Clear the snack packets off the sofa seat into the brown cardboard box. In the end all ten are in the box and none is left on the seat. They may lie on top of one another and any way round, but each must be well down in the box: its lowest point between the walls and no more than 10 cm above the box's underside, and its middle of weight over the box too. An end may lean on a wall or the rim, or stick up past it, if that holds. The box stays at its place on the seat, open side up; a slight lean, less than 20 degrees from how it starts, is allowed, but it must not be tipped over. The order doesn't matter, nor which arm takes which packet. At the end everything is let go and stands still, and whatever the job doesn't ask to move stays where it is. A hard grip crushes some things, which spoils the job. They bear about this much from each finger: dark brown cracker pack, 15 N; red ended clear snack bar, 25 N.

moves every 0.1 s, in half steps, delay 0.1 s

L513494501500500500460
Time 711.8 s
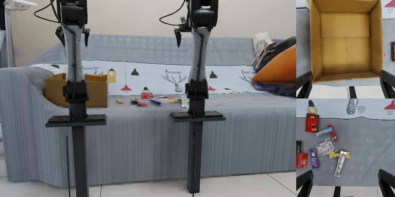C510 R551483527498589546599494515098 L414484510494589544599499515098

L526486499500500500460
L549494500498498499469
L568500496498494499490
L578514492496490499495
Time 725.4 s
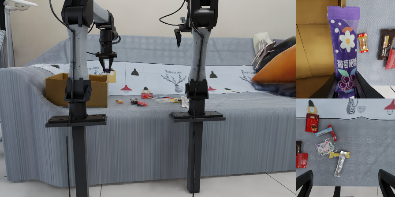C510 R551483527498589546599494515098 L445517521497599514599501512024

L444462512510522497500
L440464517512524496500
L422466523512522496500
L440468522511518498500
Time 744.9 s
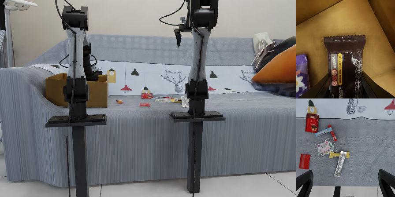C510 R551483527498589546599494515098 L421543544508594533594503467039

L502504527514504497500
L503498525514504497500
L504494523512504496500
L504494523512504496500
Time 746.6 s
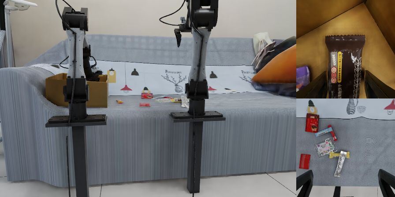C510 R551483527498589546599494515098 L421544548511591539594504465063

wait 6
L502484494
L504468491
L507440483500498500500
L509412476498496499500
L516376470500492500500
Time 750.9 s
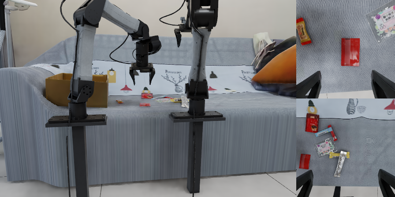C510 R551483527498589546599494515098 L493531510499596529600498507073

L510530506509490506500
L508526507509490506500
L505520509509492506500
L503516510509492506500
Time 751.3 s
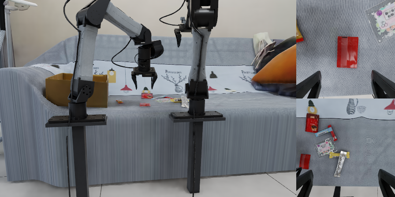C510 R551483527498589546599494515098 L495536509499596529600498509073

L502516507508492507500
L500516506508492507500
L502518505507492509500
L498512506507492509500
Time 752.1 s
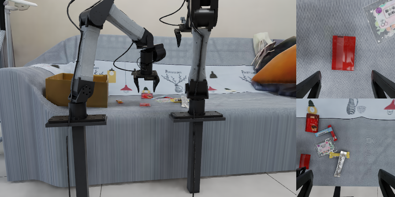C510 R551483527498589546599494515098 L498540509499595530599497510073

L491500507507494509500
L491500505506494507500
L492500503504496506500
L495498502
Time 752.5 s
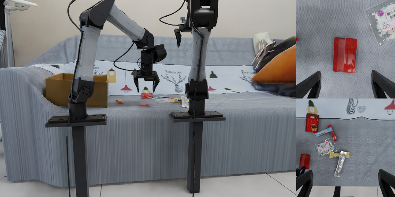C510 R551483527498589546599494515098 L497540510497595532599499512073

hold
hold
hold
hold
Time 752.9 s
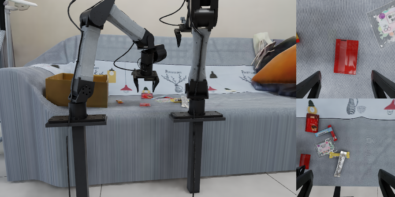C510 R551483527498589546599494515098 L496540510495594534599500513073

L500522506498508499500
L499544514498516499500
L499562513497516501500
L502564511498514499500
L506552511500510496500
L508530512501506492500
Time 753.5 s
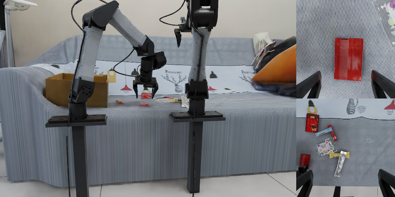C510 R551483527498589546599494515098 L496548510494594532600504508073

L508524512501504492500
L506522511500504494500
L502526507498504495500
L500528504497504497500
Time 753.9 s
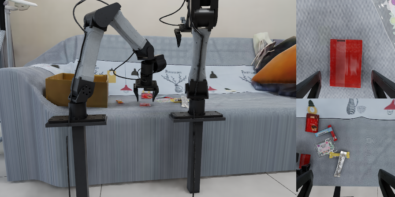C510 R551483527498589546599494515098 L496552511495594534600502508073

L500526504497504497500
L500524504498504495500
L500524504498504495500
L500518504498504495500
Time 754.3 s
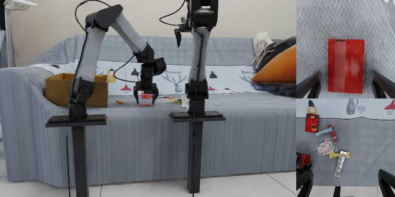C510 R551483527498589546599494515098 L496555511495594534600502508073

L502514505497504497500
L500510504497504497500
L499508504497504497500
L499506504497504497500
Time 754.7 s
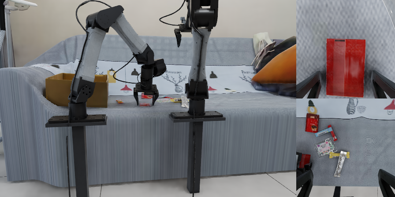C510 R551483527498589546599494515098 L496556511495594534600502508073

L499506504497504497500
L499506504497504497500
L499506504497504497500
L499506504497504497500
L499504504497504497495
L499502504497504497495
L499502504497504497494
L499502502497504497494
L502502501497504497494
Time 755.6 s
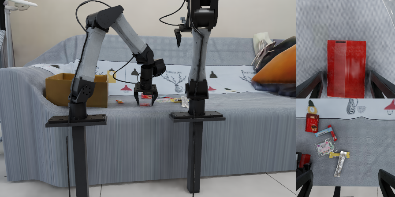C510 R551483527498589546599494515098 L496556511495594534600502508067

L503502499497504497494
L501502498497502497494
L501502498499502497494
L498502499498502499494
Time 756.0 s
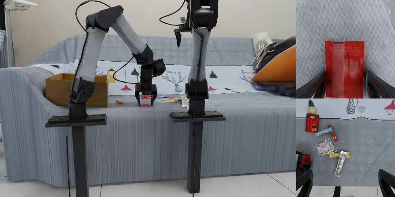C510 R551483527498589546599494515098 L497556511497594533600501506058

L496502499500500500494
L494502498499500502494
L493500497499498502494
L493500497499498502494
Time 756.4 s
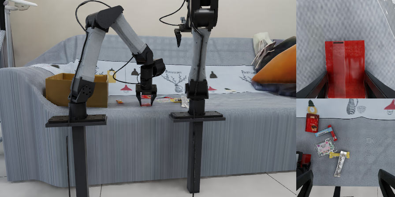C510 R551483527498589546599494515098 L497556512499594533600500505051

L493500497499498502494
L494500498499498502495
L494500498499500502495
L494484498499500502507
L494468498
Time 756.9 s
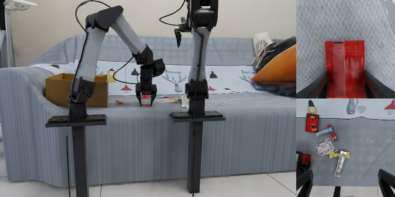C510 R551483527498589546599494515098 L497556512499594533600500506050

L490438498
L486408499
L479372505
L477348510506500496500
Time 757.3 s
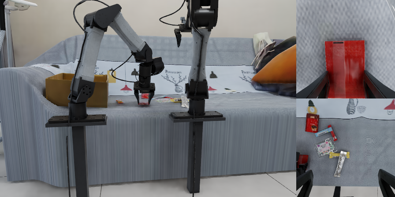C510 R551483527498589546599494515098 L494552511496595531600502506050

L455344506504500495500
L434350500
L410364495
L400372493
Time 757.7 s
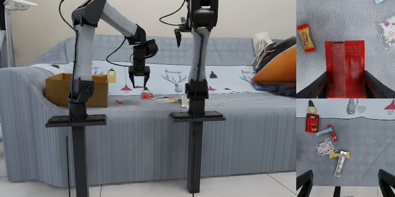C510 R551483527498589546599494515098 L487532514498594533600499508050

L405396491499508502500
L414414490499510502500
L423426489500510500500
L452442492501510498500
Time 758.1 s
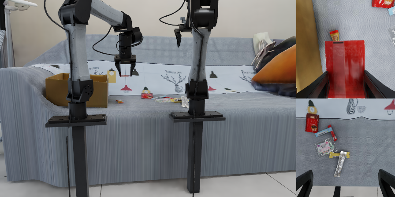C510 R551483527498589546599494515098 L470520514496595532600501509050

L452442496503510497500
L447444499506510496500
L428440502507506494500
L449446499509508495500
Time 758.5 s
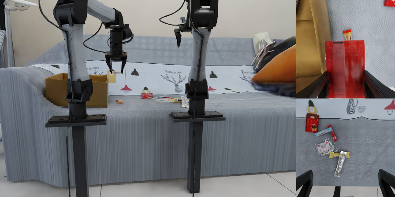C510 R551483527498589546599494515098 L459516514496596529600502509050

L451454498508510497500
L446462500506510496500
L428464502506508496500
L446466500508508497500
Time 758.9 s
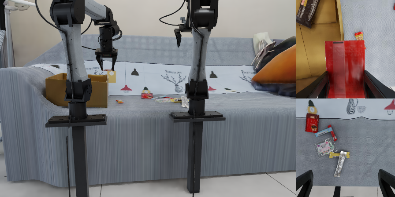C510 R551483527498589546599494515098 L448513514496595530600501509050

L452474496508512497500
L448484497506512496500
L430492498505510498500
L452490503507510498500
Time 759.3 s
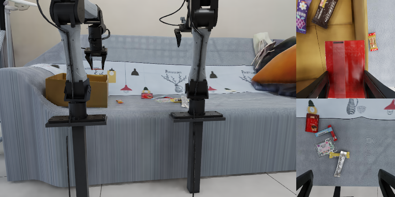C510 R551483527498589546599494515098 L436513514496596529600501510050

L458496507510514497500
L454502512512512496500
L435508513512510496500
L455498517513510499500
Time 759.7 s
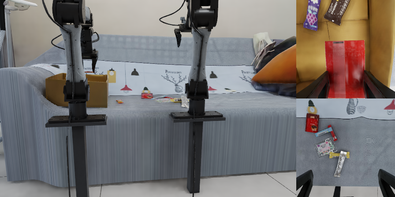C510 R551483527498589546599494515098 L425516512497596526600500510050

L463508524515512500500
L462524526513512499500
L446540522511508498500
L460526525511508500500
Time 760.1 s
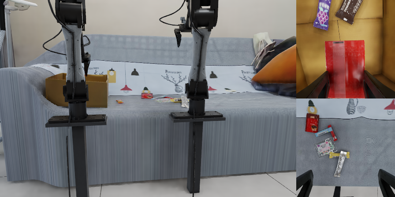C510 R551483527498589546599494515098 L416521511498596527600500509050

L469532531513510501500
L472542532513510499500
L468556528513508499500
L473542530511506500500
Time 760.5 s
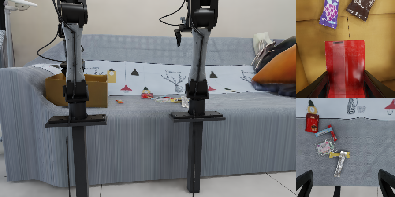C510 R551483527498589546599494515098 L410530511499596527600499508050

L484532535514508501500
L490522537516506502500
L493526529514504501500
L494524528511504500500
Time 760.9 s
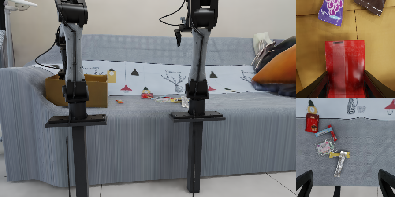C510 R551483527498589546599494515098 L407538511499596527600499506050

L494516528511504500500
L494510528511504500500
L497508525511502500500
L497508525511502500500
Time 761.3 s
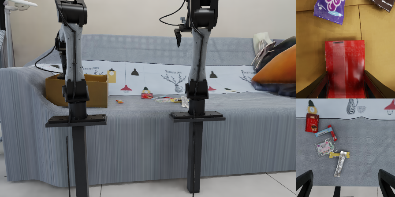C510 R551483527498589546599494515098 L406543512499596528600499505050

L498510523509502499500
L498510523509502499500
L498502523509502499500
L500496522510502497500
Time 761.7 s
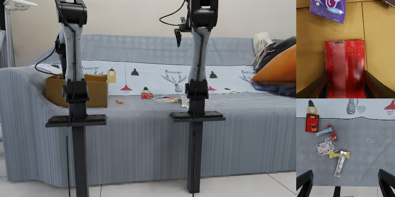C510 R551483527498589546599494515098 L406546512499596528600500505050

L500492522510502497500
L501492520509502499500
L501492520507502498500
L502492518507502498500
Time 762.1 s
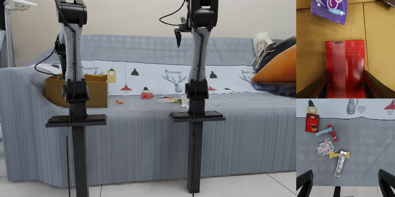C510 R551483527498589546599494515098 L405546512499596529600500505050

L502492518507502498500
L500492515
L499492513
L499494508
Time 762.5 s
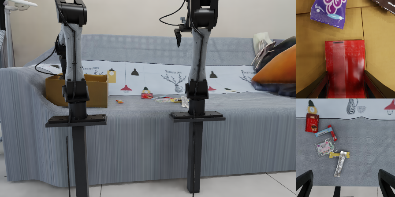C510 R551483527498589546599494515098 L406546514500595531600498505050

L500494506
L498494506
L498494506
L498494506
L499496504
hold
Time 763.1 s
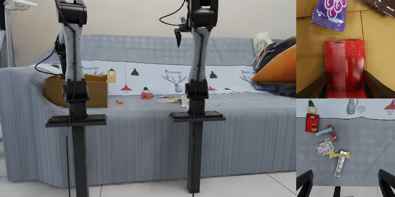C510 R551483527498589546599494515098 L406545514500595532600498505050

hold
hold
L500500500500500500524
L500500500500500500524
L500500500500500500514
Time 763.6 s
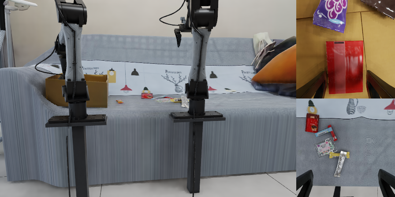C510 R551483527498589546599494515098 L406545515500595532600498505065

hold
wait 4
L502482501
L502466501
L506438500
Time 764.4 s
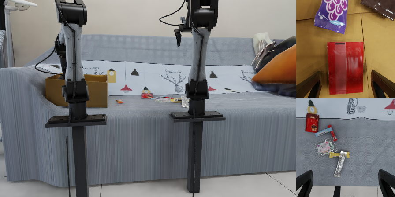C510 R551483527498589546599494515098 L405544515499594533600499505072

L513420494
L533398493
L548384493496498499500
L572384498497496497500
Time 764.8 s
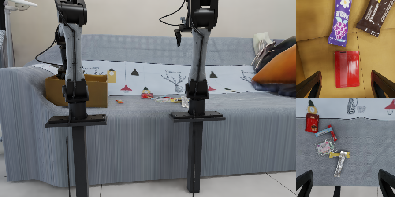C510 R551483527498589546599494515098 L406531520499593536600500502072

L584392499494490498500
L586422499491488496500
L578446498490484498500
L565468498487482499500
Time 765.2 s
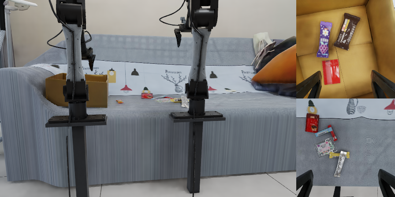C510 R551483527498589546599494515098 L420513527502591541600499497072

L540488492487480499500
L540496501489480502500
L546498507490482503500
L563494520494484504500
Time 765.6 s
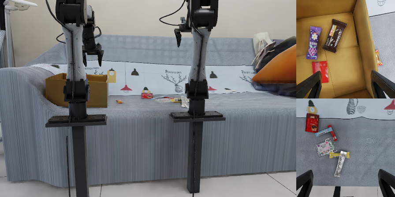C510 R551483527498589546599494515098 L430508529502592540600498499072

L544496515495484502500
L539502515496482505500
L542506519496482505500
L556508526498484506500
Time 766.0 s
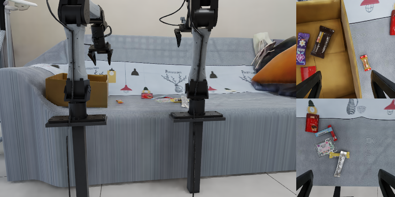C510 R551483527498589546599494515098 L441507534502592540600497500072

L544508519498486506500
L539512522498484506500
L540512529502484505500
L555514536502484505500
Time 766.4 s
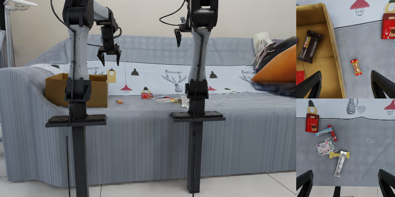C510 R551483527498589546599494515098 L452508539502592539600498501072

L543514528502486505500
L543514534504484506500
L543516538507484505500
L555520547509486506500
